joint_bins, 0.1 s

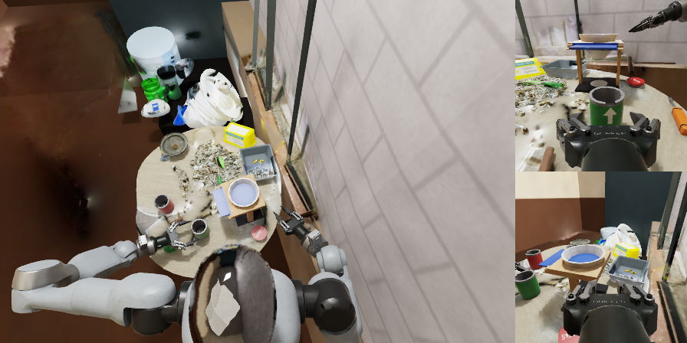R joints -109 70 41 137 10 -24 -33, 346 -131 209, 75 55 -37, 59 -81 0, 37. L joints 35 -8 68 -92 -52 -46 25, 307 239 64, 40 -85 -33, -90 -43 0, 91. Camera -13 -34 1281, 45 -1 -89, -2 -100 1

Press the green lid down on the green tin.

128 128 128 128 128 128 128 91 128 135 128 125 127 131 131 231
